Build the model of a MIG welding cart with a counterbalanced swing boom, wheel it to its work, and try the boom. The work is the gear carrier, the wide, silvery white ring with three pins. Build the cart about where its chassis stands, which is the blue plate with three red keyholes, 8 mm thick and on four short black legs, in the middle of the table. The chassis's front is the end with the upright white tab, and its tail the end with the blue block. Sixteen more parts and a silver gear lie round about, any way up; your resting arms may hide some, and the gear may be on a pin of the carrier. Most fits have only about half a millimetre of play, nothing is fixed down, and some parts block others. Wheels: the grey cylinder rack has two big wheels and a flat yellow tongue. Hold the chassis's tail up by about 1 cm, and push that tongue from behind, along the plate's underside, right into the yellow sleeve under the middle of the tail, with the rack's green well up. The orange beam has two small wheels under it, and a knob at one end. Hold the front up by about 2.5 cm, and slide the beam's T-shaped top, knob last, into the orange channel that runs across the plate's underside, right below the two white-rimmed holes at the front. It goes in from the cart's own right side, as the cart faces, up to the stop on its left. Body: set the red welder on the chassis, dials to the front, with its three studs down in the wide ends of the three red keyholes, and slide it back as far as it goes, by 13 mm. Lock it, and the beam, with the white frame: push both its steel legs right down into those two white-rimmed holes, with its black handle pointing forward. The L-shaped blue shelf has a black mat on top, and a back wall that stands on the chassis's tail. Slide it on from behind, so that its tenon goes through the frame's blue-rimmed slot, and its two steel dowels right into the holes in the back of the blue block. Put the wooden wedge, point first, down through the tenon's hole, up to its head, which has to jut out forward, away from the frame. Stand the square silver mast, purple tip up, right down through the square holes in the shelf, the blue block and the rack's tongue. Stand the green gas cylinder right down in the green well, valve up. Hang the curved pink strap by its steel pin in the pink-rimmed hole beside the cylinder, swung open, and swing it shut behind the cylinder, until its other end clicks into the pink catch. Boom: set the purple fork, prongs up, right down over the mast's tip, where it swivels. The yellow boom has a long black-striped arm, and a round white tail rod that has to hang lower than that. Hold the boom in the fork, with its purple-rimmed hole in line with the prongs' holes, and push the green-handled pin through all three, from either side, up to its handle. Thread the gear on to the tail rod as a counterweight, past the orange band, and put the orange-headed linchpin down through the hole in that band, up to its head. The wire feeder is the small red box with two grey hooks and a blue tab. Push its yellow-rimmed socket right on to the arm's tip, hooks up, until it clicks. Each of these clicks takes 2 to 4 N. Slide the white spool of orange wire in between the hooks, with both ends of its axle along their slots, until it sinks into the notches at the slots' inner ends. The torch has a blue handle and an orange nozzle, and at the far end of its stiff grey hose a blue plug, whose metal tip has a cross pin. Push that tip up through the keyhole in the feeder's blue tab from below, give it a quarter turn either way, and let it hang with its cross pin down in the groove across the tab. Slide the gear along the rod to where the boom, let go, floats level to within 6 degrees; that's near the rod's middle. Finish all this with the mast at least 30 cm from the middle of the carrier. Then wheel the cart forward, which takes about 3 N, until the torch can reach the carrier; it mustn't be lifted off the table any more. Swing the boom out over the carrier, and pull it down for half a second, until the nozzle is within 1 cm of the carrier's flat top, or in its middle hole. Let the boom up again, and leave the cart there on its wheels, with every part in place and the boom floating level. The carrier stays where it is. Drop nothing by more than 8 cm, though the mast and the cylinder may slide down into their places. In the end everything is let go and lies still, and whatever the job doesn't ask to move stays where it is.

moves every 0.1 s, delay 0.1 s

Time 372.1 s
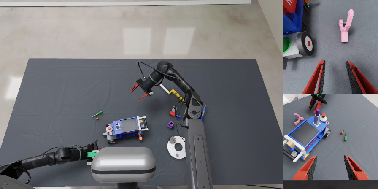C563 R494742370438571466433476570058 L449790301572567517505520402033

L510500493500501502500
L509501494
L508500496500502501500
L507500496
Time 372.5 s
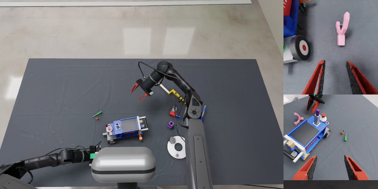C563 R494742370438571466433476570058 L452791299570569517504521402033

L507500497
L507499497501500501500
L506500497
L506500497
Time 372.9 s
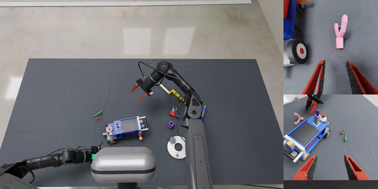C563 R494742370438571466433476570058 L454791298569570517503521402033

L505500498
L505500498
L505500498500501501500
L505500498
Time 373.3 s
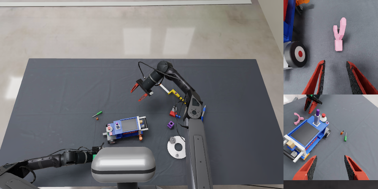C563 R494742370438571466433476570058 L456791297569570517502522402033

L505499498
L504499499
L503500499
L504500498
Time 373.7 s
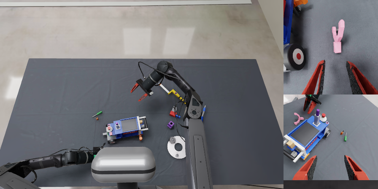C563 R494742370438571466433476570058 L457791297569571517502522402033

L504500498
L504500498500500501500
L504500498
L505499498
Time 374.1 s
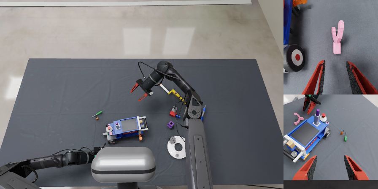C563 R494742370438571466433476570058 L458792296568571517502522402033

L504500498
L502500499
hold
hold
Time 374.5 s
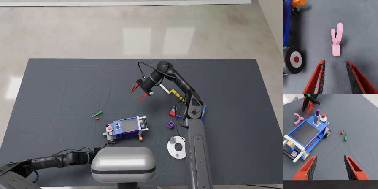C563 R494742370438571466433476570058 L459791296568571517502522402033

hold
L506504500
L510508500
L513510499
L509509500499500501500
L509509501
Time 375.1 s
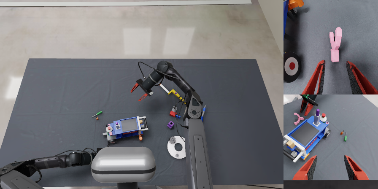C563 R494742370438571466433476570058 L462793296568571517501522402033

L510510503
L511512503
L509510502
L507507501
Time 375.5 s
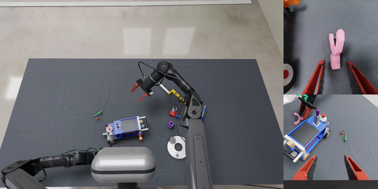C563 R494742370438571466433476570058 L466797296568572517501521402033

L504505501
L502504501
L500503501
L499502501500500500466
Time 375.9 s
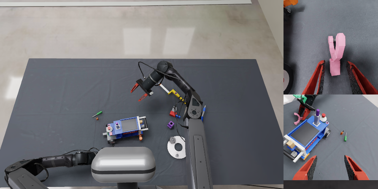C563 R494742370438571466433476570058 L467798297568572516501521402033

L499501501500500500466
L499501501500499500480
L499501501500499500485
L499501500500500500485
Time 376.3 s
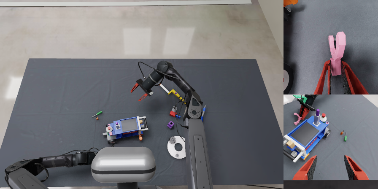C563 R494742370438571466433476570058 L467799297568572517501521402015

L499501500500500500485
L499497501
L499492500
L499481500
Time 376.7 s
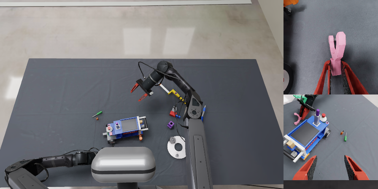C563 R494742370438571466433476570058 L467799297568571517502521402015

L500472500
L499465502
L498464503
L498476504
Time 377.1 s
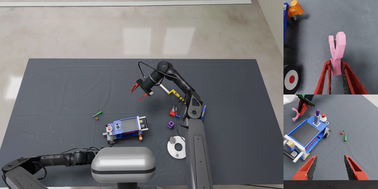C563 R494742370438571466433476570058 L468789296568572516502520402015

L499489504
L499497502
L499498501
L499498501
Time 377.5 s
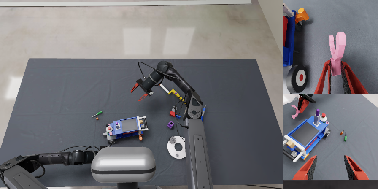C563 R494742370438571466433476570058 L467785296568572516502521402015

L499498501
hold
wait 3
R500500500500500500482
R500500500500500500482
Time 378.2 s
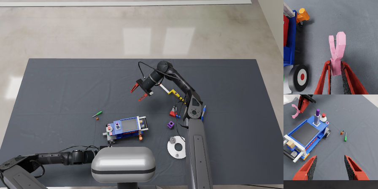C563 R494742370438571466433476570055 L467785297568572517502521402015

R500500500500500500489
hold
hold
hold
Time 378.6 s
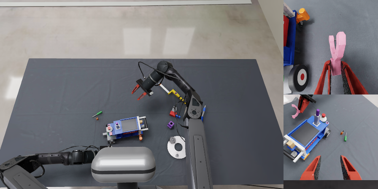C563 R494742370438571466433476570042 L467785297568572517502521402015

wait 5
L497492509504500501490
L490470531514499502490
L480440556527497502490
L473414570536495502490
L471402565539494503490
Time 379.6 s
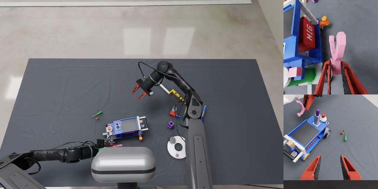C563 R494742370438571466433476570041 L463770310567567534503543410015

L475406549535495502490
L483433529523497501490
L490468514511498500490
L496490505504499500490
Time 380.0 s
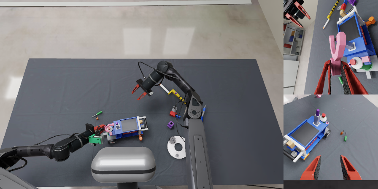C563 R494742370438571466433476570041 L455740326563550560505574433015

hold
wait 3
L500501501
L499501505502499499490
L498502511505498499490
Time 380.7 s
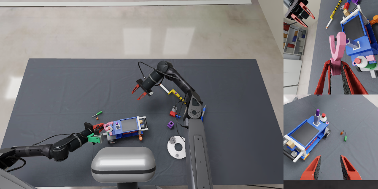C563 R494742370438571466433476570041 L455739327562549561506575434015

L497505514506498499490
L495508517507498499490
L494511518509499499490
L493514518510499500490
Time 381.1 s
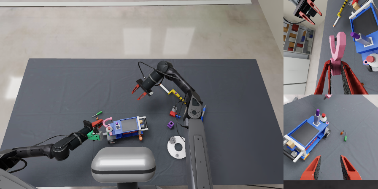C563 R494742370438571466433476570041 L453739332561541568508582443015

L492518516511499501490
L492521513511500502490
L492525508511501504490
L493527504511501505490
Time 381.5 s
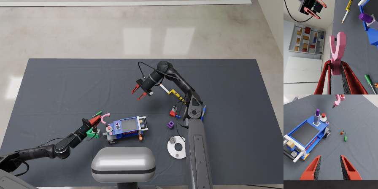C563 R494742370438571466433476570041 L449743340560528575506592461014

L495529500510502505490
L497530496509504506490
L497531493508504507490
L498530491506504507490
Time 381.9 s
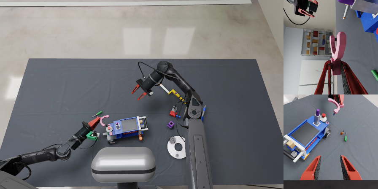C563 R494742370438571466433476570041 L446752340560520577497597477014

L499528490505504506490
L500524490504504505490
L500520492503504504490
L501513494501502502490
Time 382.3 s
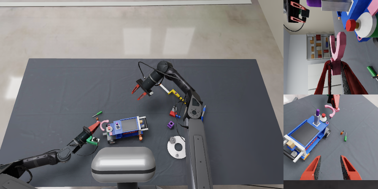C563 R494742370438571466433476570041 L445760337563518576488598486014

L502507497
L503503499
L503501500
L502501500
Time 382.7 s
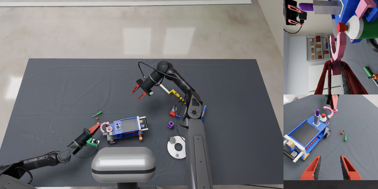C563 R494742370438571466433476570041 L445763336564519575487598486014

L502501500
hold
hold
hold
hold
